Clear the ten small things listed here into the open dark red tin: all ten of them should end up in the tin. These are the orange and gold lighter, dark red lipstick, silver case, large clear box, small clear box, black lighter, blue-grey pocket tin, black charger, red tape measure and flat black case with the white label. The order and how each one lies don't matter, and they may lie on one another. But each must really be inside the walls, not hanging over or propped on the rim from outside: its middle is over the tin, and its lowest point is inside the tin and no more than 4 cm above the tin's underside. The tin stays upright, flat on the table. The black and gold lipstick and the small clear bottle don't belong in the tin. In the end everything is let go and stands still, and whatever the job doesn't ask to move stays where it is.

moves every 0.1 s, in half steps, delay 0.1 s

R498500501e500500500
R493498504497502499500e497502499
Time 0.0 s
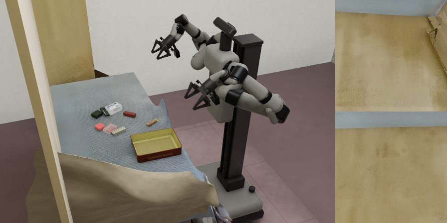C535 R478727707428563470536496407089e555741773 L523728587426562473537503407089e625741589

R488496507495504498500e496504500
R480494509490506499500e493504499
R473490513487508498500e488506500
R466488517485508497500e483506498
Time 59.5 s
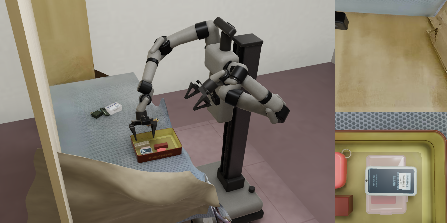C535 R470794605514586452404499471086e492708699 L523728587426562473537503407089e625741589

hold
R486500512500506500500e498498508
R450504546502520499500e497498527
R402510596506538499500e494496556
R358514652509558500500e495494581
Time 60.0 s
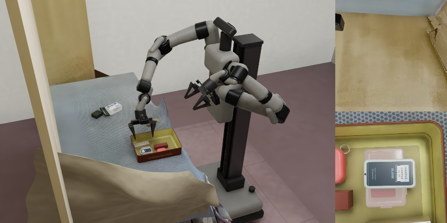C535 R463793612510587451402501481086e492708705 L523728587426562473537503407089e625741589

R341518700511570499500e500492598
R347518740514576497500e508490610
R364512763514578497500e518488611
R391504769512576498500e527484606
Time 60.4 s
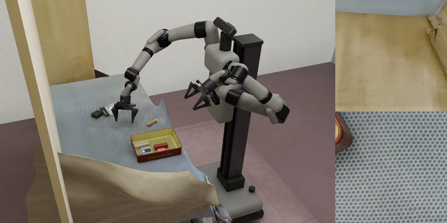C535 R434795655489590459405503532086e493705723 L523728587426562473537503407089e625741589

R421498757512570498500e532482594
R450494727512560498500e532484578
R472492676511546499500e529486560
R490496606506528499500e519492535
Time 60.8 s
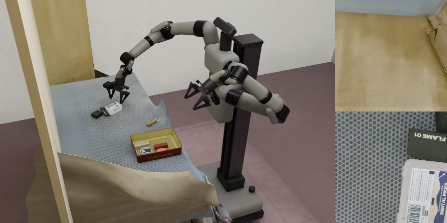C535 R422792700475593474427500568086e498701739 L523728587426562473537503407089e625741589

R496502543503512501500e508498514
R500504512
R501506502
R500506504
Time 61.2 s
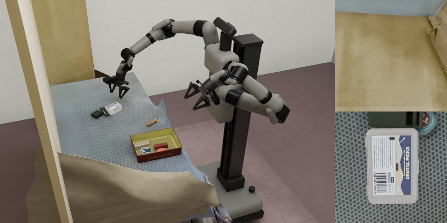C535 R421792705474593476430499572086e500700742 L523728587426562473537503407089e625741589

R499506503
R499506503
R500506504
R500506504
R500506504
R500506504
R500506504
R500506504
R499506503
R499506503
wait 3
R494524497
R485544490500498500500
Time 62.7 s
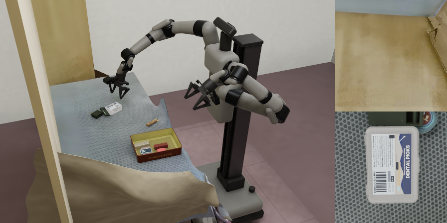C535 R421794705474594476431499572086e499702741 L523728587426562473537503407089e625741589

R483562482
R485566476499494498500
R487560477
R491552480
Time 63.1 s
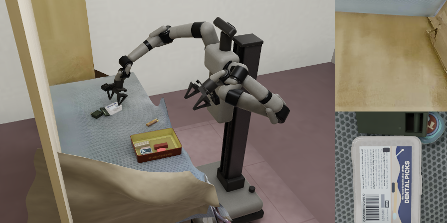C535 R418806703475594476430499571086e495709736 L523728587426562473537503407089e625741589

R491538484
R493528488
R493514492498500501460
R497504495498500501460
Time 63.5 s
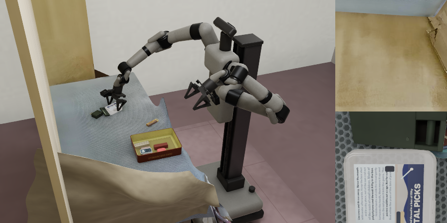C535 R417812701475594476430500571072e494714732 L523728587426562473537503407089e625741589

R497498499501498502460
R497498499501498502460
R497498499500498500460
R497496499500498500460
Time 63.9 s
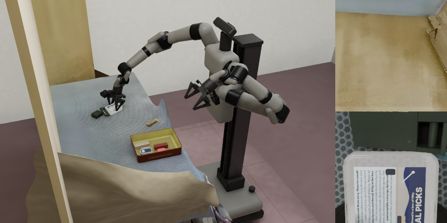C535 R417812701475594476430500571060e494714732 L523728587426562473537503407089e625741589

R497474499
R497448499
R496424493
R492414498
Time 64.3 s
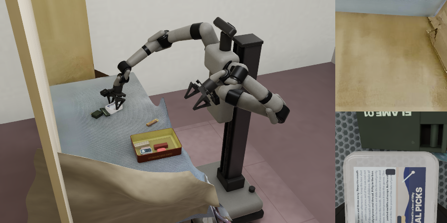C535 R417805699476594475429500570060e494711733 L523728587426562473537503407089e625741589

R505424488
R517436477
R512464484
R501482497
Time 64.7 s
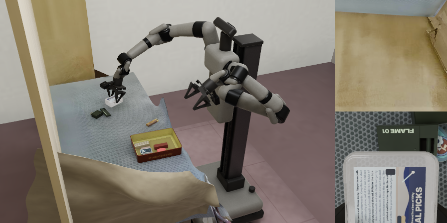C535 R419794695476593474428501570060e496704736 L523728587426562473537503407089e625741589

R499496507
R498498505
R499496503
hold
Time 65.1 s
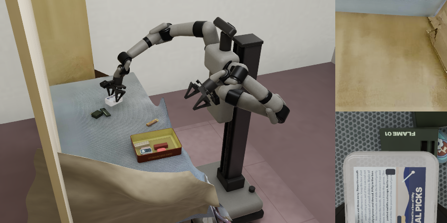C535 R419793696475594475429500570060e496704736 L523728587426562473537503407089e625741589

hold
R499496503
R499496503
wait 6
R512496477498492501490
R526492456498482501490
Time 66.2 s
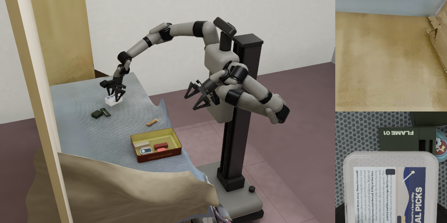C535 R420793696476594475428500569060e496703736 L523728587426562473537503407089e625741589

R532490439498476501490
R530486435499474503490
R528486434499472503490
R532488430498472501490
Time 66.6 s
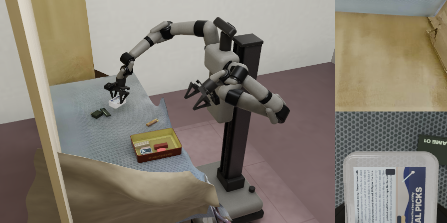C535 R427791685481594472418500557060e497701736 L523728587426562473537503407089e625741589

R533490427499472503490
R534492429499472503490
R534494429498470501490
R535494430498470501490
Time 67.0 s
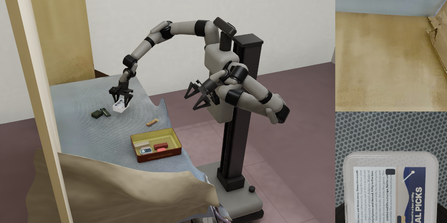C535 R434790673486594469409500541060e496700733 L523728587426562473537503407089e625741589

R535496430498472501490
R535498428498472501490
R535498428498472501490
R538498429497470502490
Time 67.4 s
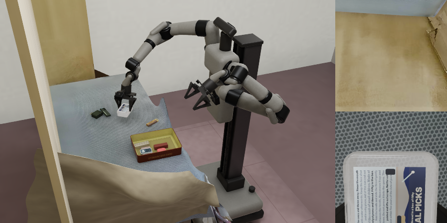C535 R441790660492594466403500524060e495699728 L523728587426562473537503407089e625741589

R536498430497470502490
R537498431498472501490
R538498429498472501490
R539496426498470501490
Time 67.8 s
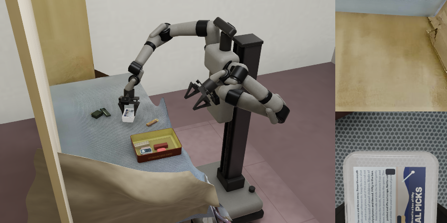C535 R447790648498594465400500506060e494700723 L523728587426562473537503407089e625741589

R540498428498470501490
R536498430499472503490
R536500432499472503490
R534498433498472501490
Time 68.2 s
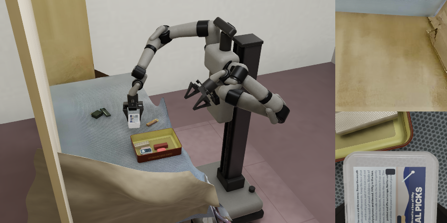C535 R455790635505594465401500487060e493700715 L523728587426562473537503407089e625741589

R535500435498472501490
R535502435498474501490
R535512435500484500490
R535522435500492500490
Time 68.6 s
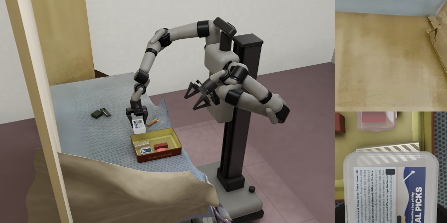C535 R462790623510593465404500472060e492702707 L523728587426562473537503407089e625741589

R530538447
R524556461
R512558480
R504554491
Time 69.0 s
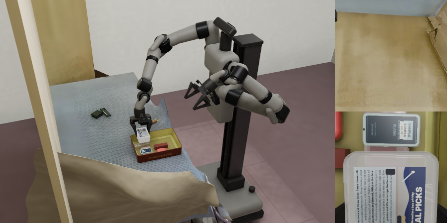C535 R466799615510593466404500470060e492708700 L523728587426562473537503407089e625741589

R500540496
R504532495
R503518494498498501514
R503508494498498501511
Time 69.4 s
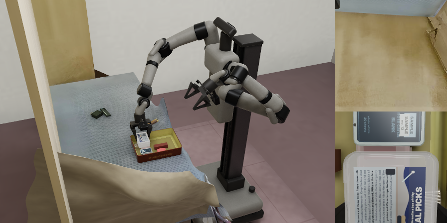C535 R466804616510594466404500471061e492712699 L523728587426562473537503407089e625741589

R501502493498498501510
R500504496
R500504496
R500502496
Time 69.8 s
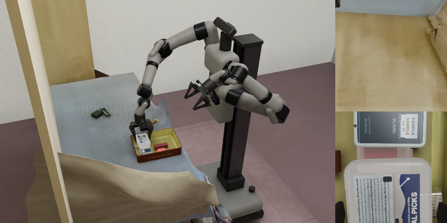C535 R466804615510594466404500471070e492711699 L523728587426562473537503407089e625741589

R500504496
R500484496
R501466497
R501450502
R494442510
R490444519500502500484
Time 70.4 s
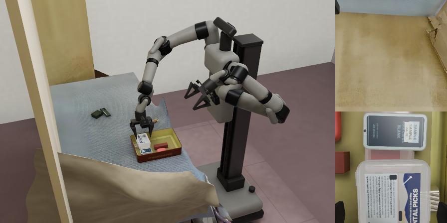C535 R467797616511594466405500470070e492707701 L523728587426562473537503407089e625741589

R490446519498502501484
R495468512498500501491
R497488504
R503498498
